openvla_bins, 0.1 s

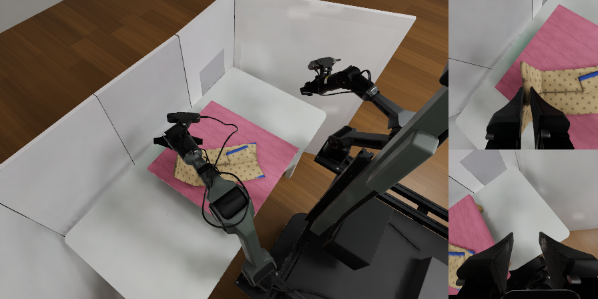R 345 -244 1143, -33 4 94, 91 -25 33, 43. L -166 -22 1017, -13 12 98, 99 1 13, 12. Camera 1116, 0 -51 -86

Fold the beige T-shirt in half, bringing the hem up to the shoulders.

128 128 128 128 128 128 111 145 123 123 126 121 132 0
